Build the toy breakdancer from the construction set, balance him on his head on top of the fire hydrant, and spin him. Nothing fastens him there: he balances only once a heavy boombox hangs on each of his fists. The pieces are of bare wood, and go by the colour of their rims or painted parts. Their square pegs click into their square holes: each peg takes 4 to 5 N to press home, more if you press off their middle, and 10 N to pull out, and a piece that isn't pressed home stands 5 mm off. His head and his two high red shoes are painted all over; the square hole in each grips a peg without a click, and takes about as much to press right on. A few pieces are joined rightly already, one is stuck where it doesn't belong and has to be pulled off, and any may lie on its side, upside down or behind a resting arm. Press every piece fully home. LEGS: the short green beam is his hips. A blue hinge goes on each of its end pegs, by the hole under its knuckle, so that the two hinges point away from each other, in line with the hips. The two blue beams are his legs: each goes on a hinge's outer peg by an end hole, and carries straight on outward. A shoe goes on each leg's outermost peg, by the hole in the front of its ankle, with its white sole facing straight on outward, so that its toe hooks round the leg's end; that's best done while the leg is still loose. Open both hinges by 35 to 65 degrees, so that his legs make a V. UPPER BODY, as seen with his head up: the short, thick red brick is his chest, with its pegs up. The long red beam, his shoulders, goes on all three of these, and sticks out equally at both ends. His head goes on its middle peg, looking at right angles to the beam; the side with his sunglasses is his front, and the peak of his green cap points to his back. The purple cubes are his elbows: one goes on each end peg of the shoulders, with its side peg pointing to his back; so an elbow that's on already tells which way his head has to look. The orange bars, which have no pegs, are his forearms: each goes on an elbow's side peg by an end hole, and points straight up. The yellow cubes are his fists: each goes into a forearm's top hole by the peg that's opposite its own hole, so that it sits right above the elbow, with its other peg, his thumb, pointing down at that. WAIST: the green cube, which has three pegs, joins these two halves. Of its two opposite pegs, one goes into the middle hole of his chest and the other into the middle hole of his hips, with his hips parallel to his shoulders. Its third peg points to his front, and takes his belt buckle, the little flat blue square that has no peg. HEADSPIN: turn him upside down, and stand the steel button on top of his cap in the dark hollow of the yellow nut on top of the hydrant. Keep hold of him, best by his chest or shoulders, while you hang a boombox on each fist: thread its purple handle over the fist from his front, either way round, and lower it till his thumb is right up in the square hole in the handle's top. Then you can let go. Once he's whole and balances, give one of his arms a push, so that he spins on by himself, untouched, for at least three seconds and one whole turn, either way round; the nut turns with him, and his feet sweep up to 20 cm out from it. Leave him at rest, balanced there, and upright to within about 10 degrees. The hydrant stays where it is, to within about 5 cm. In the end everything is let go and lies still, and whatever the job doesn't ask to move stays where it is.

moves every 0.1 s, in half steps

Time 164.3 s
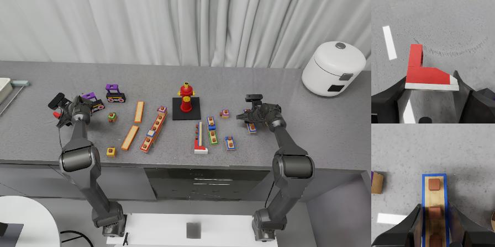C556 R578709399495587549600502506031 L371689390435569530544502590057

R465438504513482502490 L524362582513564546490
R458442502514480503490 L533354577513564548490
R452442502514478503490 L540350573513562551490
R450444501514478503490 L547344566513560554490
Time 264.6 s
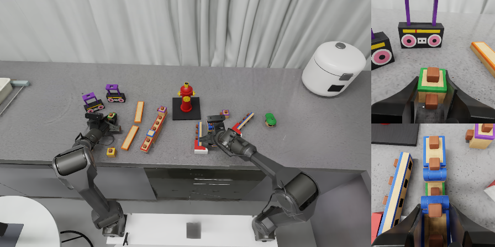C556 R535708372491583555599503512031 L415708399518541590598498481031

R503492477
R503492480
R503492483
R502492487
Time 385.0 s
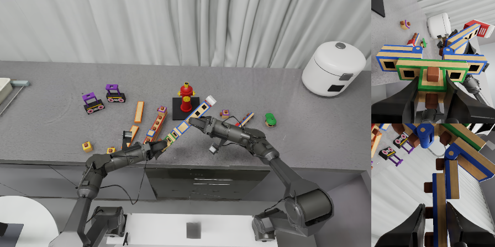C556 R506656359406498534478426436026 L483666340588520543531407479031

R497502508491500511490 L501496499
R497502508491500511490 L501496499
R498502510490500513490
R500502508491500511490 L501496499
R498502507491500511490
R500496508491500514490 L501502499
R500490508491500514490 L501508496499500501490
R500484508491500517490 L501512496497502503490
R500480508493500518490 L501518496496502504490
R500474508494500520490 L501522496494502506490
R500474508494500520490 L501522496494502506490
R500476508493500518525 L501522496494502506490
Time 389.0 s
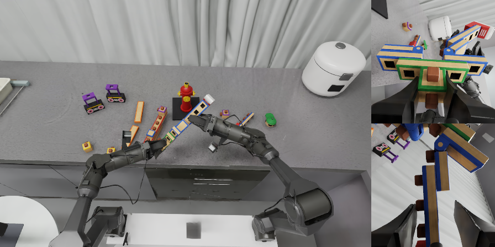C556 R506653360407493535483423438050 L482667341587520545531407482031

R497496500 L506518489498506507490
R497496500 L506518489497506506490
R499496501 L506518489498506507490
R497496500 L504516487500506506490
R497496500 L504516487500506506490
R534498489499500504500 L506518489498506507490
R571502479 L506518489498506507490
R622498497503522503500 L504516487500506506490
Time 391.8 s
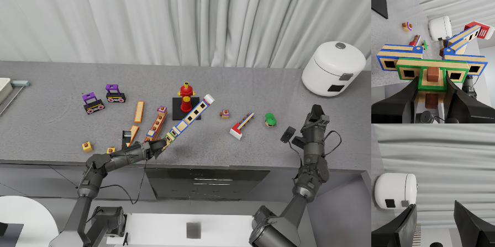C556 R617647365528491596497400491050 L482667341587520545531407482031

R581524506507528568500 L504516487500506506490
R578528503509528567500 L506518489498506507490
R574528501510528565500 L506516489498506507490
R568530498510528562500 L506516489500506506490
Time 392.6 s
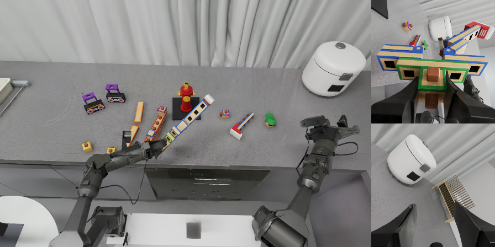C556 R639655361561511578556424467050 L482667341587520545531406482031

R548530490516524554500 L504516487500506506490
R533518496509516533500 L506516489500506506490
R518504502504506513500 L506516489500506506490
R510494507 L506516489500506506490
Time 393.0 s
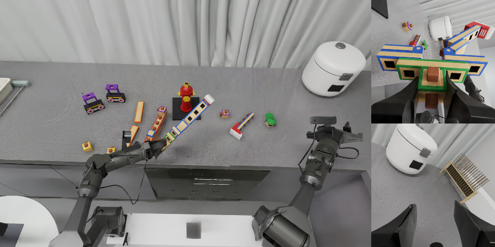C556 R643660359565521573567440457050 L482667341587520545531406482031

R508490509502498493500 L506516489500506506490
R507488510500498492500 L506516489500506506490
R507488510500498489500 L504516487500506506490
R507488510500498489500 L504516487500506506490
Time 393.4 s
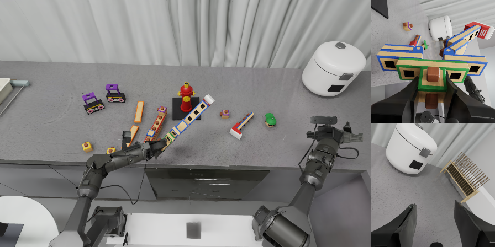C556 R643660359565522573568441456050 L482667341587520545531406483031

R507488510500496489500 L506514489500506506490
R507490510500496489500 L504512490500506506490
R507490510499496490500 L506512489500506506490
R506488509500496489500 L506512489500506506490
R506490509500496489500 L506512489500506506490
R507488510500496489500 L506512489500506506490
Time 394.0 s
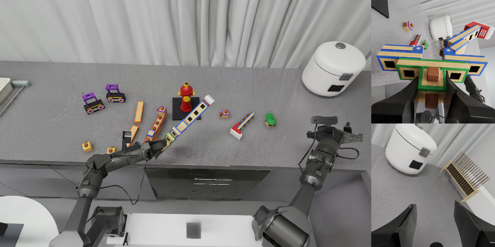C556 R643660359566522572568442456050 L482667341587521545531407483031

R505488511499496487500 L506512489500506506490
R504488510499496487500 L504510490500506503490
R504488510500496489500 L503506494
R505490511500496489500 L501504496
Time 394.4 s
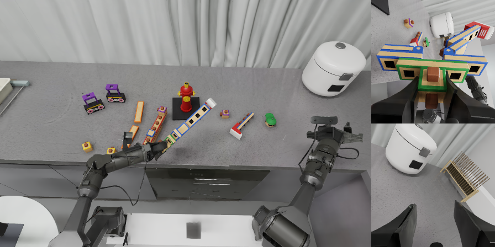C556 R643660359566522572568441456050 L483668340588522543532407482031

R505488511500496489500
R504488510500496489500
R504488510500496489500
R505488511500496489500
R505490511500496489500
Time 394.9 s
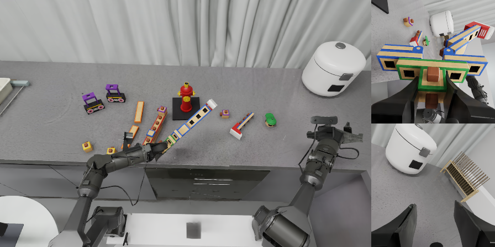C556 R643660359566522572568441456050 L483668339588522542532407481031

R504488510500496489500
R504488510500496489500
R505488511500496489500
R505488511500496489500
R518500502506508506500
R531510495512520524500
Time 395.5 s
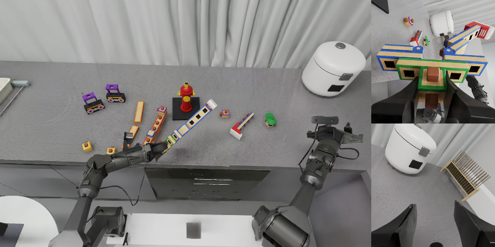C556 R644660358566523571570446453050 L483669339588522542532407481031

R540520487516532537500
R541526482519538540500
R537528478519540540500
R533530479518538539500
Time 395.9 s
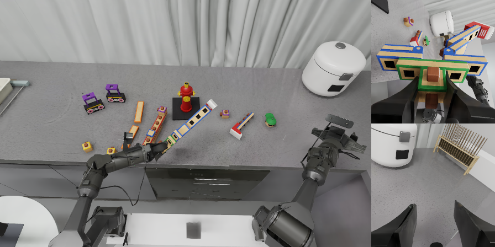C556 R649665353574534558567472431050 L483669339588522542532407481031

R527532479516536537500
R524534476516538537500
R522536474516542537500
R519536471515542536500
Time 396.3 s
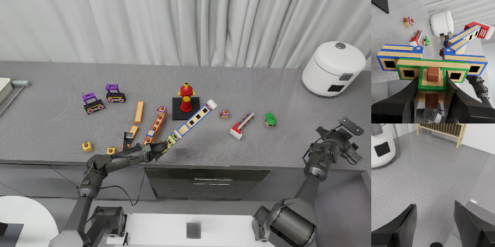C556 R652672348576548544551498414050 L483669339588522542532407481031

R515538469514544534500
R512536466512546533500
R506536466511548531500
R503536466509548530500
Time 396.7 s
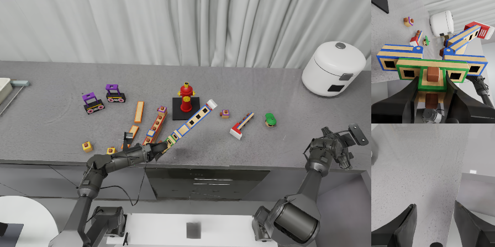C556 R651679343573562529523518404050 L483669339588522542532407481031

R474540514504530527500
R445544561498512524500
R416540606490482513500
R402532625486462503500
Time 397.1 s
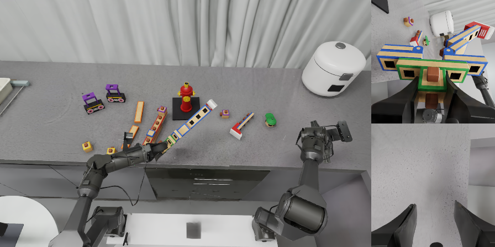C556 R638686354561574529514525404050 L483669339588522542532407481031

R389526627483448494500
R380522621483444488500
R369522607483444486500
R361522598485444484500
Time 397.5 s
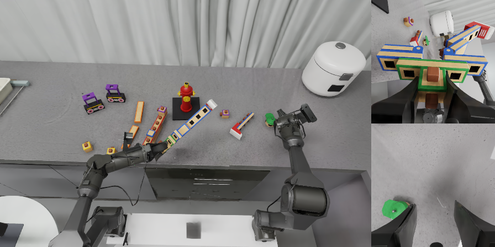C556 R613692375548577542542522412050 L483669339588522542532407481031

R353522584486446483500
R349522571489446483500
R366520551492452483500
R386514538495460480500
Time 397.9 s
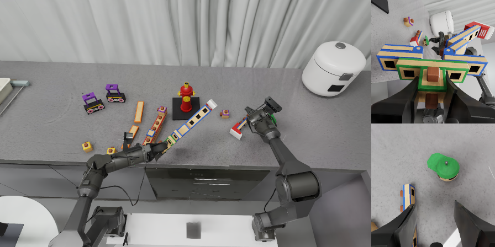C556 R585698386534580549566517427050 L483669339588522542532407481031

R415506527498468480500
R435500519499472482500
R463494513502480482500
R479492512502484482500
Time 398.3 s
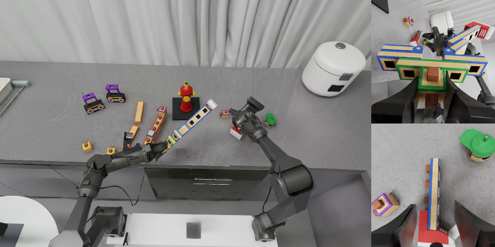C556 R570701388528581551574516435050 L483669339588522542532407481031

R494490511503488480500
R504488510505490482500
R514484509505492482500
R520484509505494482500
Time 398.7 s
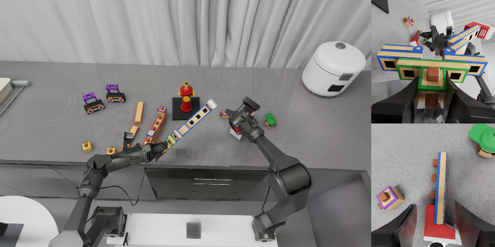C556 R567702388526581552576515437050 L483669339588522542532407481031

R520484509505494482500
R520482509505494482500
R521482507505494482500
R522482509505494482500
R522484509505494482500
R521484507505494482500
R521484507505494482500
R521484507505494482500
R521484507505494482500
R521484507505494482500
R521484507505496485500
R518488505503496486500
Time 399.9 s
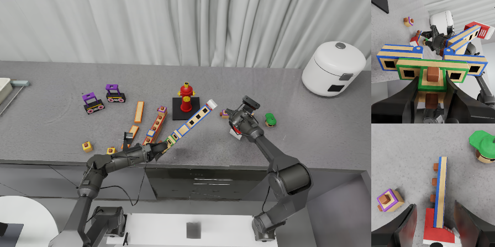C556 R568701389529580553578513439050 L483669339588522542532407481031

R514492503502498490500
R513492502502498490500
R511494500502498493500
R511494500502498493500
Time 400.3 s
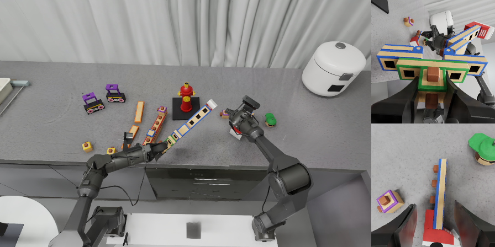C556 R569700389529579554578513439050 L483669339588522542532407481031

R511494500502498493500
R511494500502498493500
R511494500502498493500
R511494500502498493500
R511494500502498493500
R508496500500500494500
R506496500
